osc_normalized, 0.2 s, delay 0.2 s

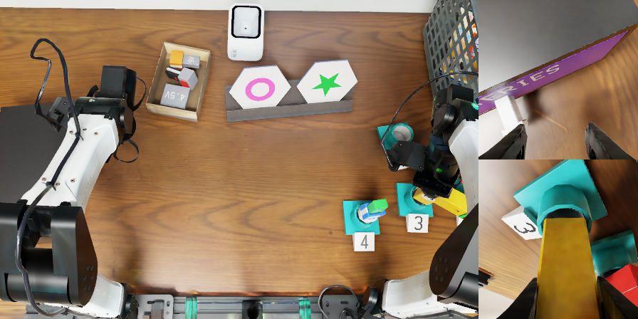R 244 -380 112, -18 -29 -94, 85 -53 0, 35. L 341 325 120, 19 53 -82, 94 -34 0, 39. Camera 26 34 900, 33 -2 -94, 0 -100 2

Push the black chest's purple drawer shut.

[0.001, 0.000, -0.006, 0.000, 0.000, 0.000, -0.20, 0.000, 0.000, 0.000, 0.000, 0.000, 0.000, 0.19]
